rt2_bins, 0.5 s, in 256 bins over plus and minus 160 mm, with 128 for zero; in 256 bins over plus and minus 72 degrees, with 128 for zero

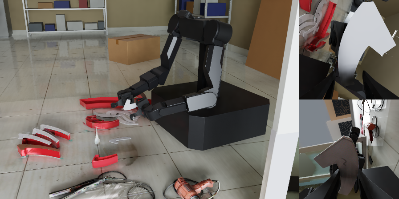R 539 -13 250, 0 100 0, -18 0 -98, 32. L 501 6 266, -1 -100 3, 42 2 91, 47. Base. Camera 1165 1523 892, -41 -85 -34, -90 43 0

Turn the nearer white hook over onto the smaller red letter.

0 129 128 128 128 128 128 255 127 129 125 129 128 128 151 128 128 128
